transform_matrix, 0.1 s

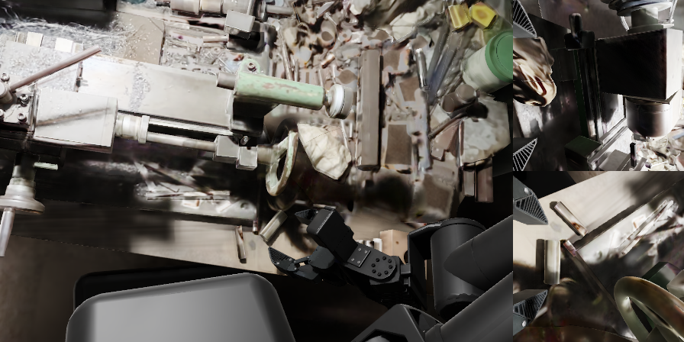R 195 -209 46, 33 41 -85, 74 -67 -3, 76. L 259 436 240, 74 -32 -59, -39 -92 1, 108. Camera 160 1 858, 18 -19 -97, -4 -98 18
right matrix: 0.582 0.743 0.330 0.195 0.620 -0.668 0.412 -0.209 0.526 -0.035 -0.850 0.046; gripper: 0.076
left matrix: 0.547 -0.386 0.743 0.259 -0.217 -0.922 -0.320 0.436 0.809 0.014 -0.588 0.240; gripper: 0.108

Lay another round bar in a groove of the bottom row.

right matrix: 0.582 0.744 0.329 0.197 0.620 -0.667 0.412 -0.206 0.526 -0.036 -0.850 0.042; gripper: 0.077
